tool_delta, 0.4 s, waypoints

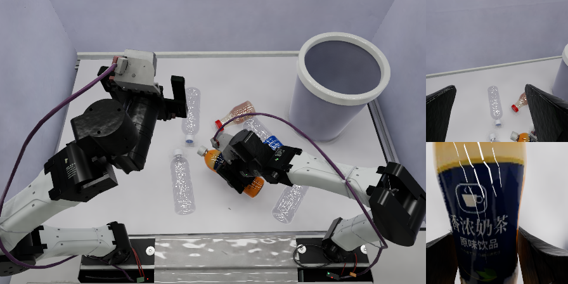R 66 869 374, -49 81 33, 55 -1 84, 59. L -104 453 397, 15 -6 99, 99 2 -15, 85. Camera 945, 0 87 49, 100 0 0

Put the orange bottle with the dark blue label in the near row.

R515499478500509499459 L500500500500500500501
